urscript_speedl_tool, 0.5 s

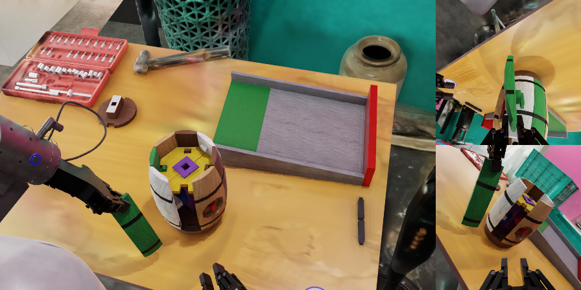R -56 621 248, -25 25 93, 75 -55 35, 18. L -190 553 339, 45 89 13, -60 19 78, 11. Camera 725, -6 78 62, 100 8 0

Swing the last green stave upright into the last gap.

speedl(in_tool([0.000, 0.000, 0.000, 0.00, 0.00, 0.00]), a=5) # right
rq_move(194) # right
speedl(in_tool([-0.098, -0.107, 0.049, -0.07, 0.18, 1.05]), a=5) # left
rq_move(255) # left
